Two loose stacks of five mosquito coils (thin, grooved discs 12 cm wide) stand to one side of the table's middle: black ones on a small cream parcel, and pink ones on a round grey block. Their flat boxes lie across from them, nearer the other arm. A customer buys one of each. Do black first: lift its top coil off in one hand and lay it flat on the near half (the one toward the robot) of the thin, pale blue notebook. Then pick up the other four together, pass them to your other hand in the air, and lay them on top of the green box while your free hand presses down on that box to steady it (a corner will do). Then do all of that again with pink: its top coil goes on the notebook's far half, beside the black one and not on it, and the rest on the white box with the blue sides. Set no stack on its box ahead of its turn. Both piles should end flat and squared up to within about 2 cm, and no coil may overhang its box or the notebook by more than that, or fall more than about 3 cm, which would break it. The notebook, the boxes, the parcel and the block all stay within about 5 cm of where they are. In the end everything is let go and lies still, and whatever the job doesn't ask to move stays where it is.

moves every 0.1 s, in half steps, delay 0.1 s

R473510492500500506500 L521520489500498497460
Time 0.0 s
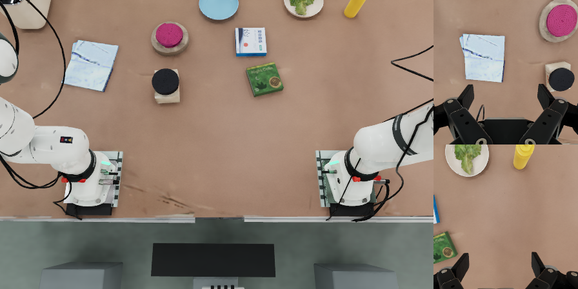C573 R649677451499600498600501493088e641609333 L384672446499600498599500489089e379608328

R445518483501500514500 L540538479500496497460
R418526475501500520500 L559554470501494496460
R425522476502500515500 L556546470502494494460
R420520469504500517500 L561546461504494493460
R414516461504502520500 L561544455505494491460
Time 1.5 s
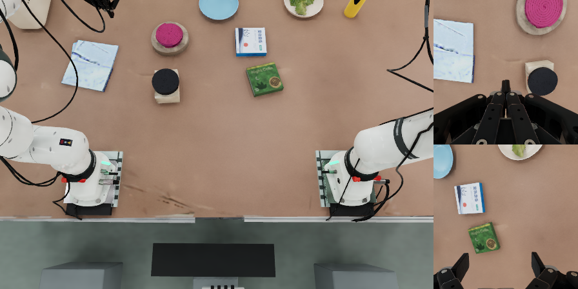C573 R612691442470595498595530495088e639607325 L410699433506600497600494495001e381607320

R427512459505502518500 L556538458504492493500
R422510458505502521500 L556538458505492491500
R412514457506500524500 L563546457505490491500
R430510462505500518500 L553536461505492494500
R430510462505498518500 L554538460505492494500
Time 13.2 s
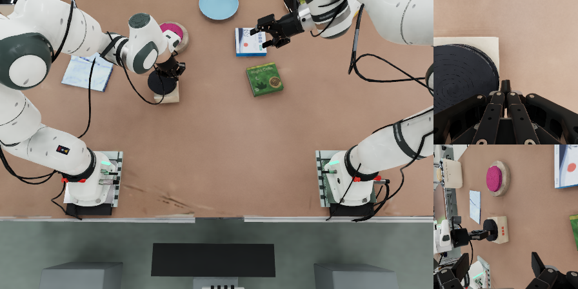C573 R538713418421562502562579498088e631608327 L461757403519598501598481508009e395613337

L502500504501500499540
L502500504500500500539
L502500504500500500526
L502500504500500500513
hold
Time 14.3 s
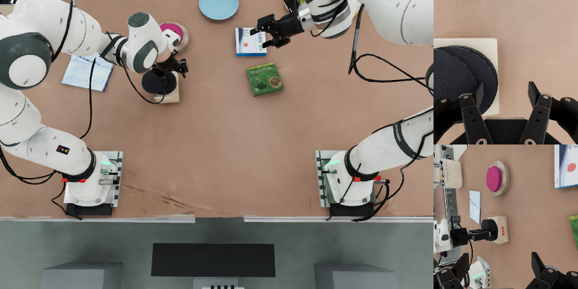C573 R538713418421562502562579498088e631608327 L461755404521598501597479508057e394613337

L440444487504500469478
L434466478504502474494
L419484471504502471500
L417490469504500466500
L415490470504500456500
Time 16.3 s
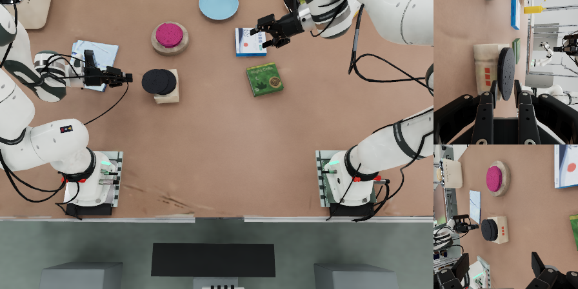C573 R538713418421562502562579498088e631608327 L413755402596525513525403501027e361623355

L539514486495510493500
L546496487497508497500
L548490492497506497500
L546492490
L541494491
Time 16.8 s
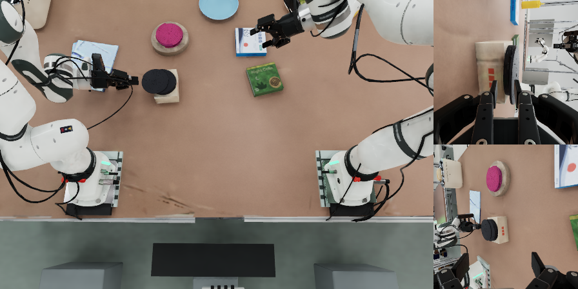C573 R538713418421562502562579498088e631608327 L418759402597521509522402500027e360629362

L529498488
L525500487
L525502487
L528502487
L530504487496502504500
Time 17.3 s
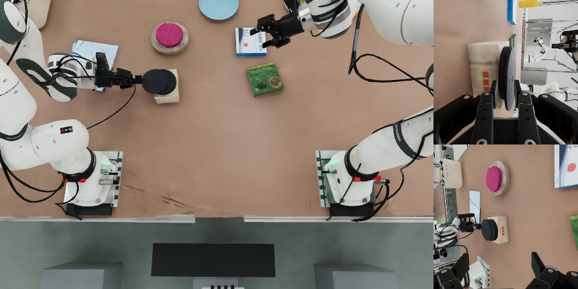C573 R538713418421562502562579498088e631608327 L422758403598520509520402500027e361629362

L527504484496502504500
L522504482496502504500
L516504482496502504500
L510504482495502503500
L509504481495502503500
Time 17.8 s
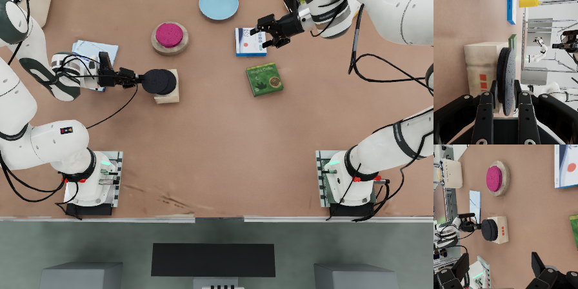C573 R538713418421562502562579498088e631608327 L425758403597520509521402500027e363629363

L509504481
L509504481
L507502483
L505500486
L502498491
L497496497
L494494500
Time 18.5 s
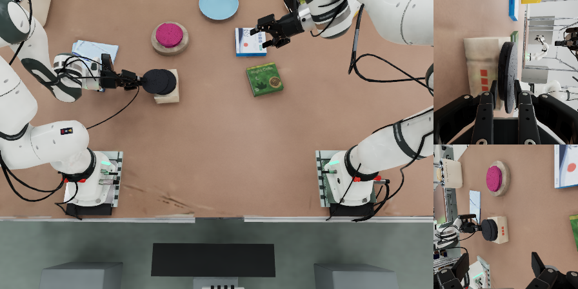C573 R538713418421562502562579498088e631608327 L426759401597521507521402501027e363629363

L495494503
L496492502
L500494500
L501494499
hold
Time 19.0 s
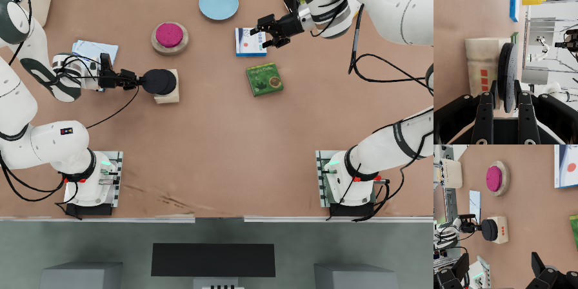C573 R538713418421562502562579498088e631608327 L426758401597522508522402502027e364628362

hold
hold
hold
hold
L500502500500500500473
L500502500500500500473
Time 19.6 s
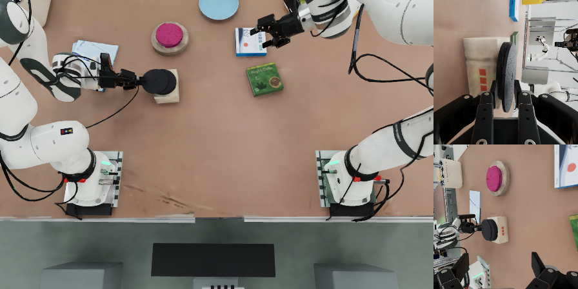C573 R538713418421562502562579498088e631608327 L426758401597522508522402502027e364628362

L500502500500500500474
L500502500500500500491
L500502500500500500493
L500502500500500500493
L500502500500500500493
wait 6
L500474500
L503446500
L474428499
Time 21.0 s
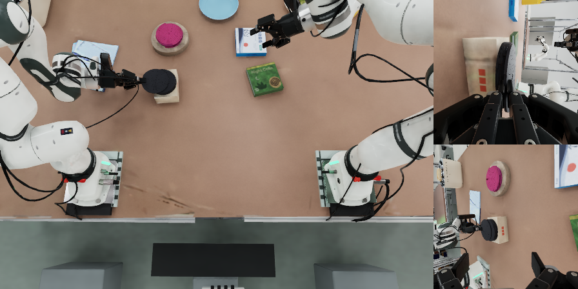C573 R538713418421562502562579498088e631608327 L426757401597522508522402502007e364627361

L446418495
L417434491501500501495
L397452486
L393466485
L420476485
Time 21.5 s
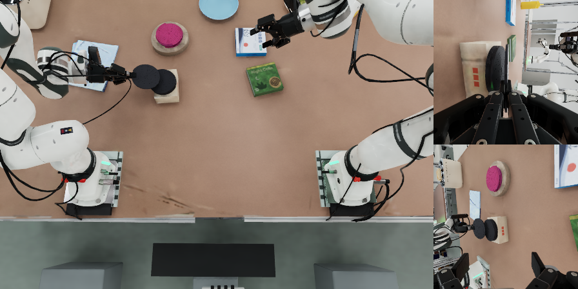C573 R538713418421562502562579498088e631608327 L415749402597524510524403502005e364621353

L423486493498504496496
L421492505499504499496
L410496514499504501496
L424496513
L420500515499504499496
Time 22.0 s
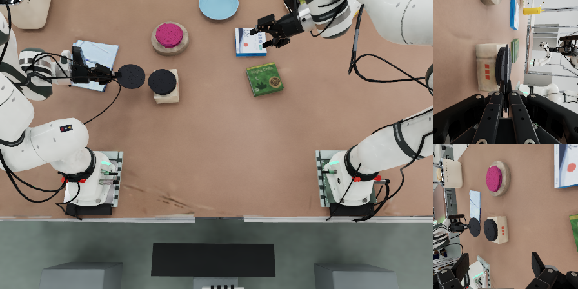C573 R538713418421562502562579498088e631608327 L401748403596527513526404503005e359620351

L417504515499504499496
L406510518497504500496
L423510514497506497496
L419512513497506497496
L416514513497506497496
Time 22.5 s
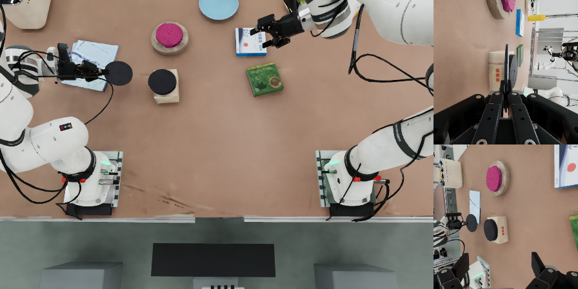C573 R538713418421562502562579498088e631608327 L387749406594530515530405503005e355622351

L405516517496506499496
L420514512497506497496
L417514512496506499496
L414516512496506499496
L405516514496506499496
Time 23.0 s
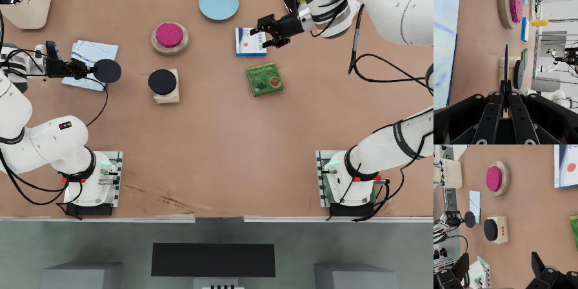C573 R538713418421562502562579498088e631608327 L373751411593533517533406504005e350625353

L420514509497506497496
L417516509496506499496
L413518508496506499496
L404518511494506500496
L420514506496506499496
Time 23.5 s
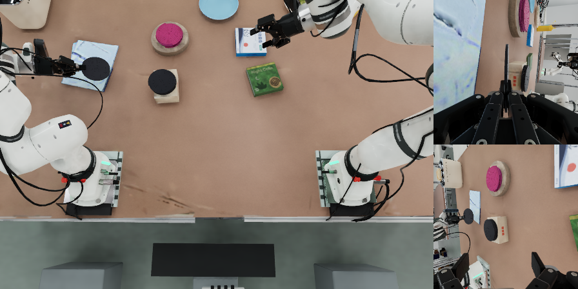C573 R538713418421562502562579498088e631608327 L357754415591536519536407505005e345630356

L424524504496506499496
L431532500497506497496
L438538498496508496496
L443536495496508496496
L457536491496508496496
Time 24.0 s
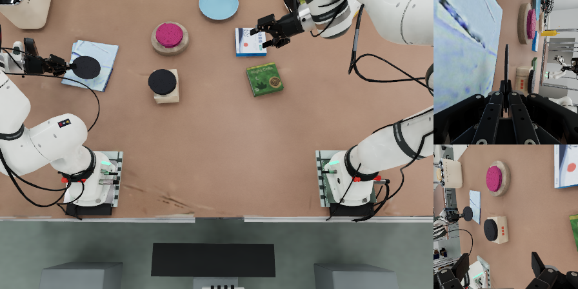C573 R538713418421562502562579498088e631608327 L347757418590538521538408506005e341634358

L468536488496510496496
L478532486497510495496
L482528484497510495496
L482526484497510495496
L482524484498510496496
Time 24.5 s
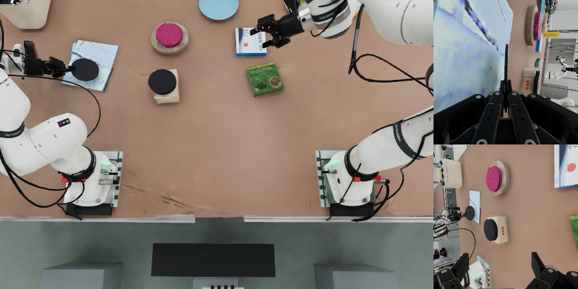C573 R538713418421562502562579498088e631608327 L343763419590539520538408508005e338639360

L481524483500510494496
L483522483500510494496
L485516481500510494496
L488512481501510496496
L489506482501510496496
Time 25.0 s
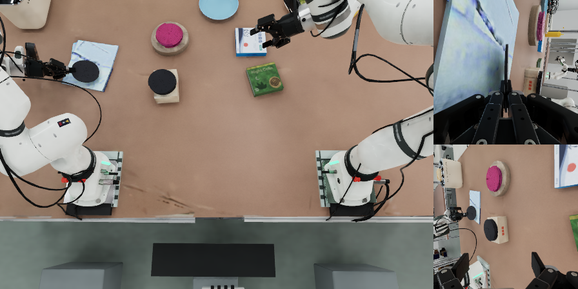C573 R538713418421562502562579498088e631608327 L342766419590539520538408509005e336642362

L489504482501510496496
L489504482501510496496
L489504482501510496496
L491504486501508496496
L493504493503504497496
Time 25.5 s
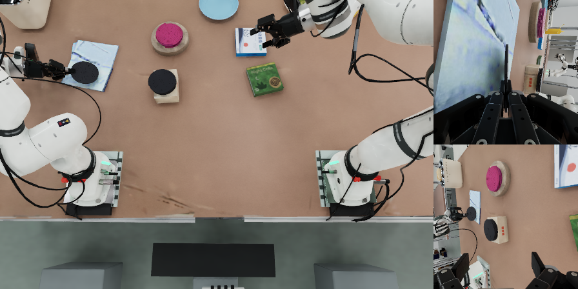C573 R538713418421562502562579498088e631608327 L342766417591538517538408508005e336642362

L499504499
L504502501
L506500502
L504498501
hold
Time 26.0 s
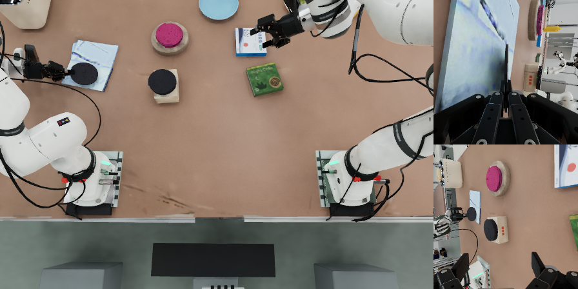C573 R538713418421562502562579498088e631608327 L341767417592537516536407506005e334644362

hold
hold
L497500497498500506540
L496504499496500510540
L493506499497500516540
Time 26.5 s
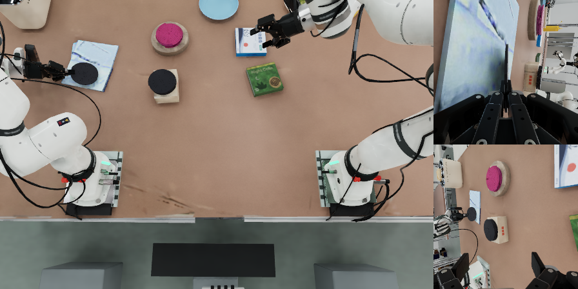C573 R538713418421562502562579498088e631608327 L341767416591537516537407506018e334644362

L493508499497498519529
L476504494497498516516
L458500487495498512500
L479466479495500506500
L502434480
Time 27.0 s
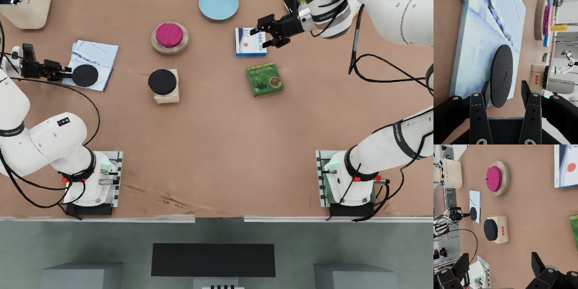C573 R538713418421562502562579498088e631608327 L336768416589543516543410506047e335642361

L546436482497500497500
L579448477498500493500
L604470470495500490500
L595486472495500493500
L595496475497500492500
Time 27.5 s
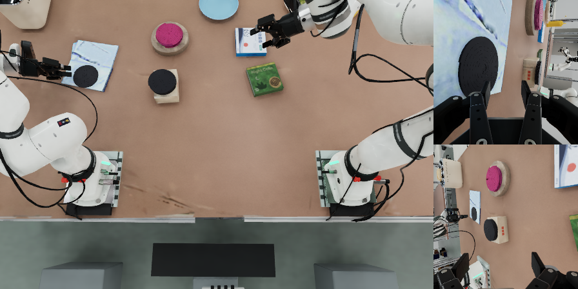C573 R538713418421562502562579498088e631608327 L344760413591540513540408505047e338637358

L594498479500498494500
L598500480501496493500
L583498488503494497500
L586498488503494497500
L590496489503494497500
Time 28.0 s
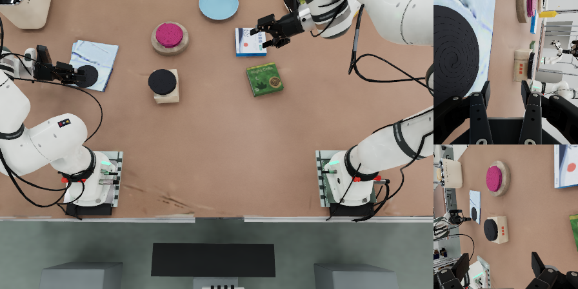C573 R538713418421562502562579498088e631608327 L359760408594534508534406505047e341635359

L600496487502494494500
L583498491503492497500
L586500488503492497500
L589500488503492497500
L597498484502492494500
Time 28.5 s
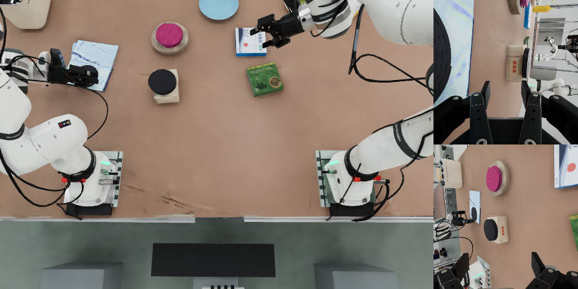C573 R538713418421562502562579498088e631608327 L374760405596528507528404503047e344634359

L581498487503492497500
L584500487501494499500
L587500486501494499500
L597500484501494496500
L581500487501494499500
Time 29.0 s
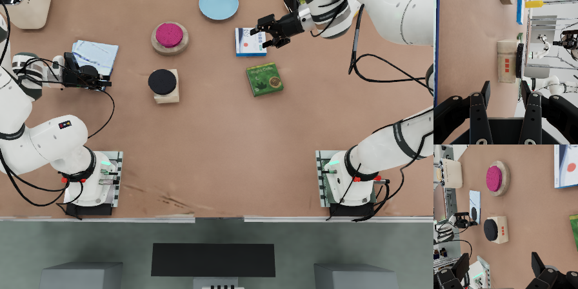C573 R538713418421562502562579498088e631608327 L389760402597522506522403501047e347633361

L583502488500494500500
L587502492500492500500
L580502494499492501500
L586504496499492504500
L588506500499492504500
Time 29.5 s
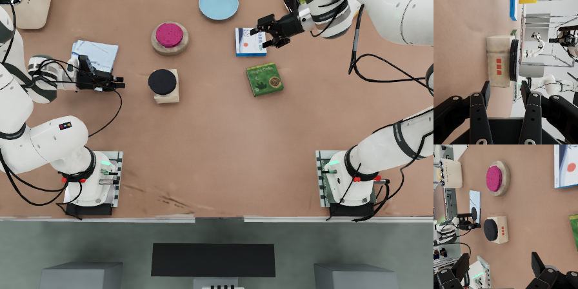C573 R538713418421562502562579498088e631608327 L403760400598518505518402501047e351633363

L592504504500492506500
L596504503499492507500
L584504502499492507500
L569504500498492509500
L552504498499492507500
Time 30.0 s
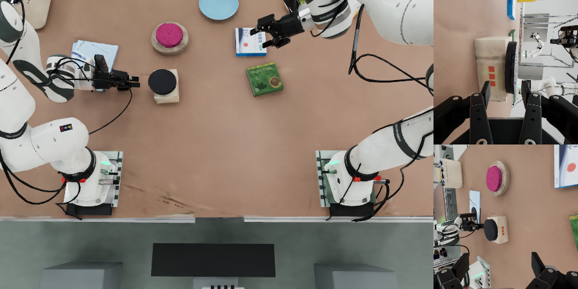C573 R538713418421562502562579498088e631608327 L420761401598517505517401500047e356633365

L544504499499492507500
L541504499499492507500
L544504499499492507500
L547504499499492507500
L548504497498492509500
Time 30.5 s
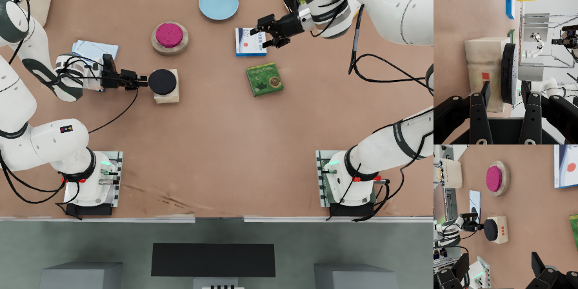C573 R538713418421562502562579498088e631608327 L428760402598517505517401500047e360633366

L537506495498492509500
L528506496498492509500
L521504495498492506500
L512504495498492506500
L508504494498492506500
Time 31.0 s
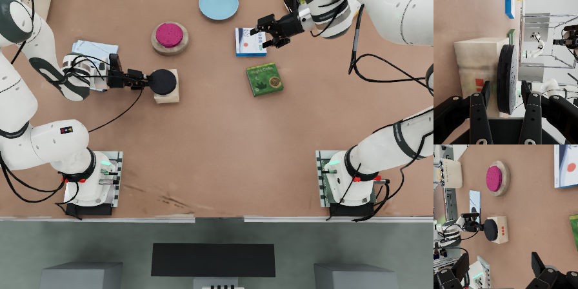C573 R538713418421562502562579498088e631608327 L434761403598517505517402500047e362633367

L505504494499492507500
L505504494499492507500
L505504494499492507500
L505502494498494506500
L504492496499496504500
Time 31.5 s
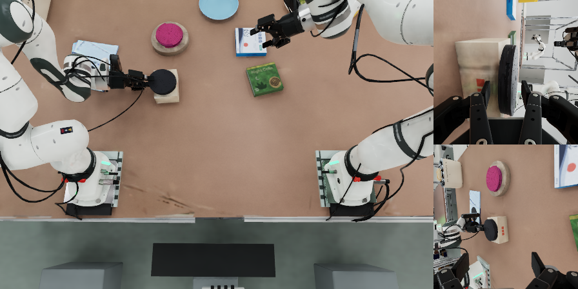C573 R538713418421562502562579498088e631608327 L434761402598519507518402501047e363632366

L501484499
L500472500
L500466503
L500472503
L499480504
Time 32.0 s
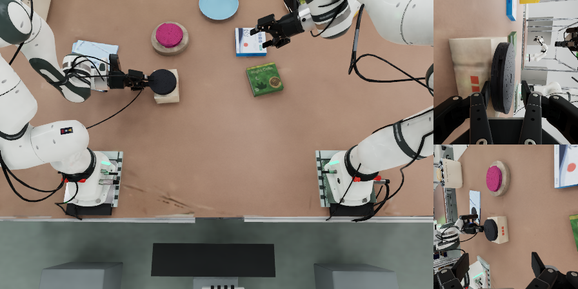C573 R538713418421562502562579498088e631608327 L435759401598520508521402500047e365629363

L499488504
L500492506494500498500
L500494506494500498500
L502496507494500498500
L500496506
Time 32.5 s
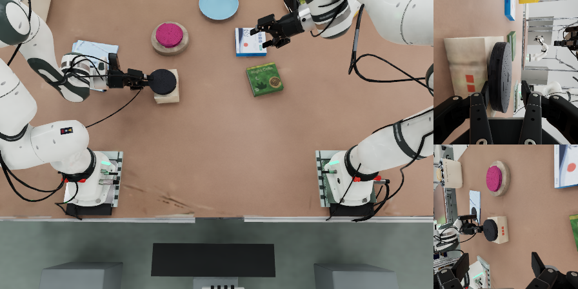C573 R538713418421562502562579498088e631608327 L435757401597521508521402500047e365627362

L500496506
L500496506
L500496506
L500496506
L502496504
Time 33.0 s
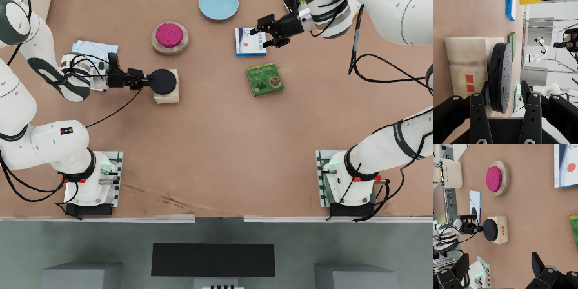C573 R538713418421562502562579498088e631608327 L435757402597521508521402502047e365627362

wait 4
L498502496
L498502496
L498502496
L498502496
hold
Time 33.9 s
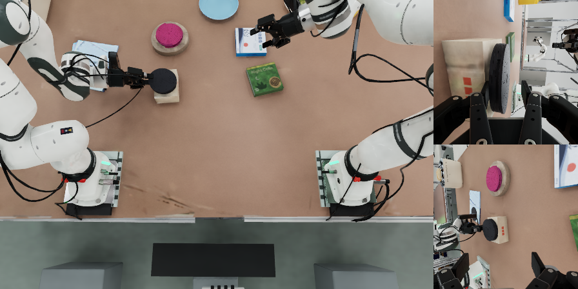C573 R538713418421562502562579498088e631608327 L435756402598520508520402501047e365627362

hold
hold
hold
hold
R499500499500500500482 L499502501500498500460
R499500499500500500482 L499502501500498500460
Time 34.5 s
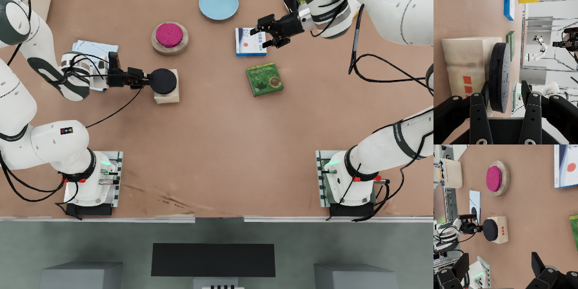C573 R538713418421562502562579498087e631608327 L435756402598520507520402501046e365627362

R500500500500500500482 L499502501500498500460
L499502501500498500472
L499502501500498500483
L499502501499498501483
L499502501499498501483
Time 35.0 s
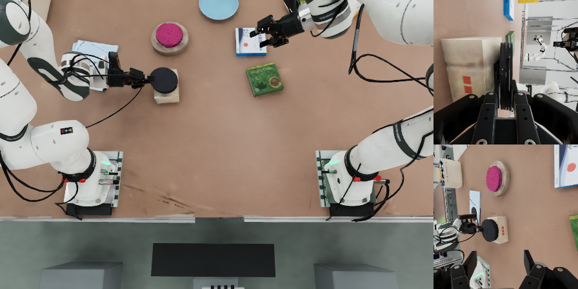C573 R538713418421562502562579498070e631608327 L435756402598520507520402501018e365627362

L499504501
L499504501
L499504501
L499504501
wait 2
R494510498502500510500 L501480501
R490522496501500520500 L506456502
R486534495502498528500 L532442509501500499490
R486546498502498534500 L557430514502502494490
R489550506502498531500 L574430513502504494490
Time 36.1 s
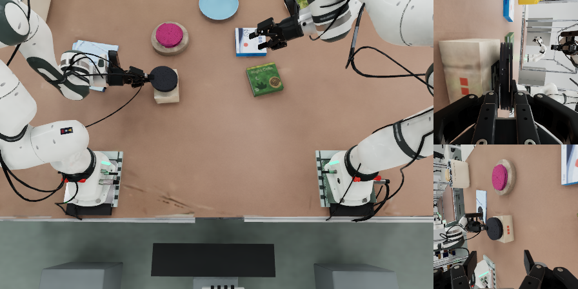C573 R537714416416555502555584498070e631608328 L436754403598520508520402503018e366626361

R488554513502498531500 L590438510502504491490
R485554516502498531500 L597446511502506491490
R483552517502498531500 L603452517504506490490
R487542518503500524500 L577462515504504493490
R487542518503500524500 L578464521502504491490
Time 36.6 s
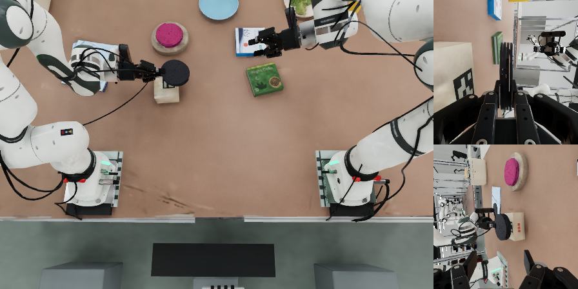C573 R535720414408538500538592498070e628611336 L450746405599515506515401502018e371624359

R486540519504500525500 L582466525502504491490
R483542519503502530500 L595464528501504490490
R487538523504502522500 L578474524501504493490
R487546523504502522500 L585478525501506493490
R486546525504502525500 L588478527502506491490
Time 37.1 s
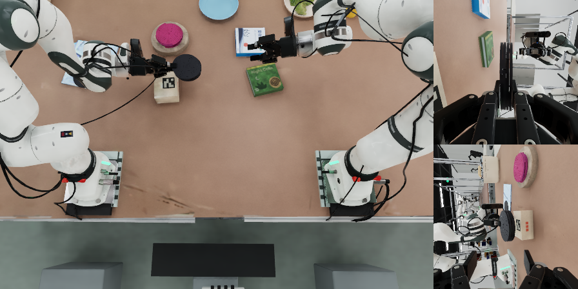C573 R533725413403525499525597498070e626614345 L463741408599511505511401501018e375624359

R483548525505502531500 L600476532502504489490
R487544526504504522500 L581482526501504490490
R489550528504504522500 L588482525501504490490
R487552526504504525500 L592480526501504490490
R484552524505504531500 L604476531501504490490
